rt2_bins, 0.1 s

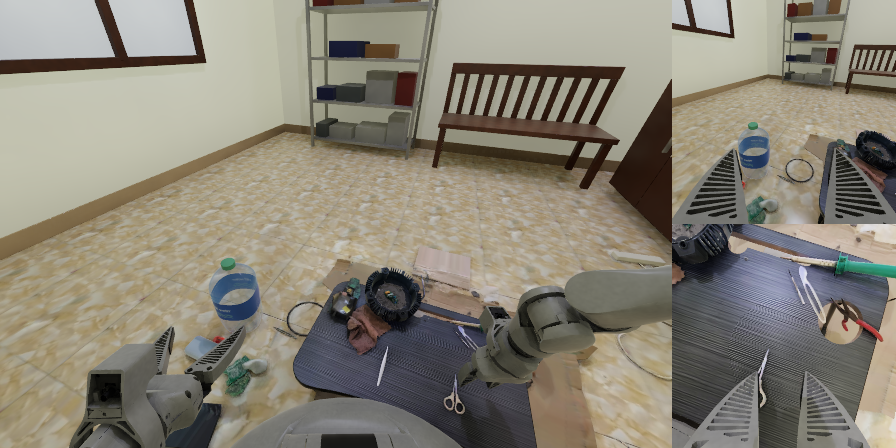R 375 -319 53, 20 -2 -98, -7 -100 0, 57. L 341 254 294, 94 -1 -34, 0 -100 3, 119. Base. Camera 37 26 727, 84 -1 -55, -1 -100 1

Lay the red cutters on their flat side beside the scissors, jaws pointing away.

0 133 120 129 127 121 141 130 128 128 128 128 128 128 2 128 128 128
